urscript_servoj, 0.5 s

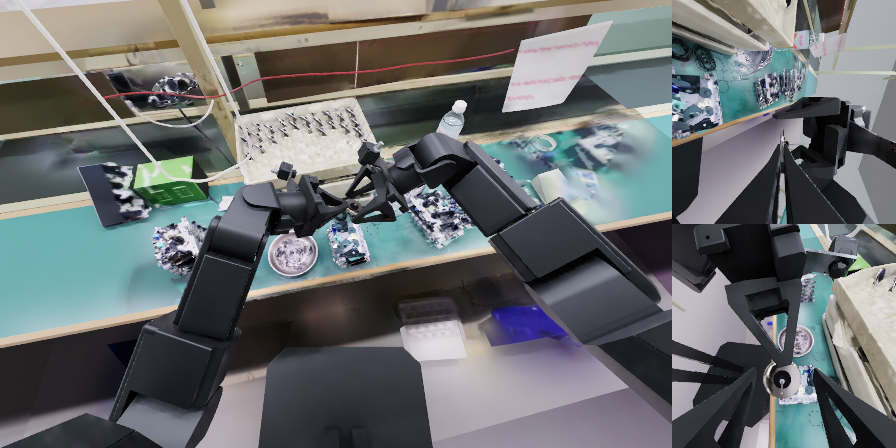R joints -34 18 37 -74 -61 68 64, 500 -10 232, -18 79 -59, 98 15 -11, 65. L joints 8 -8 -18 110 77 41 -59, 495 14 242, 34 -84 -42, 16 -39 91, 3. Torso joints 12. Base. Camera 219 24 647, 50 1 -87, 0 -100 -1
servoj([-0.5959, 0.3218, 0.6393, -1.2987, -1.0699, 1.1939, 1.1188]) # right
rq_move(89) # right
servoj([0.1417, -0.1393, -0.3145, 1.9278, 1.3478, 0.7124, -1.0332]) # left
rq_move(247) # left
set_torso([0.012])
set_base([0.000, 0.000, 0.0000])

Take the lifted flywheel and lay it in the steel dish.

servoj([-0.5948, 0.3218, 0.6400, -1.2989, -1.0700, 1.1938, 1.1169]) # right
rq_move(184) # right
servoj([0.1392, -0.1379, -0.3158, 1.9304, 1.3508, 0.7122, -1.0237]) # left
rq_move(255) # left
set_base([0.000, 0.000, -0.0007])
